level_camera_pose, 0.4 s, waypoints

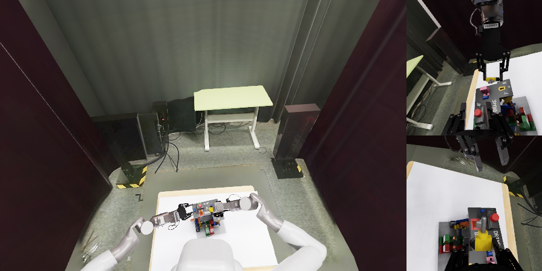R 19 1090 451, -73 67 14, -9 -29 95, 34. L -101 1029 436, 85 29 43, 28 45 -85, 31. Camera 1386, -2 71 71, 100 3 0
R505773363427567514491471595034 L475757359585529543528545415031

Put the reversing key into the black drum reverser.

R493766370419558503472456585000
